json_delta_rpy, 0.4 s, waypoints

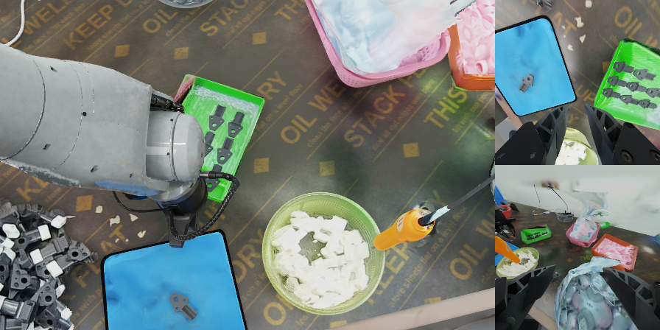R 257 -508 298, 71 40 -58, 51 -86 3, 79. L 305 41 94, -2 -9 -100, 99 -17 -1, 24. Camera 92 -20 824, 37 -3 -93, -9 -100 0

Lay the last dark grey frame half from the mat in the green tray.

{"left": {"position": {"x": -116.9, "y": 27.0, "z": -28.3}, "rotation": {"roll": -2.4, "pitch": 0.5, "yaw": -33.1}}}
